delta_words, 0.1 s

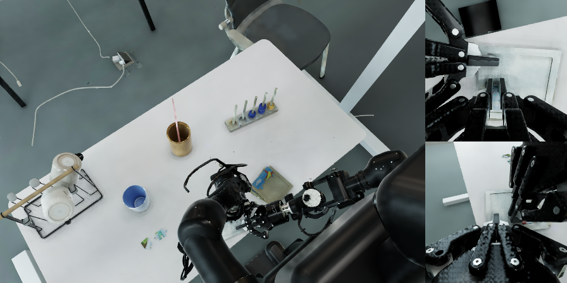R 91 1087 157, -83 50 -25, -29 0 96, 0. L 66 1086 186, 6 99 -12, -90 0 -43, 12. Camera 1108, 0 92 40, 100 0 0

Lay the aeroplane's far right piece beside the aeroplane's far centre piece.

R down 1 near 1 tipaway 0 L open 1
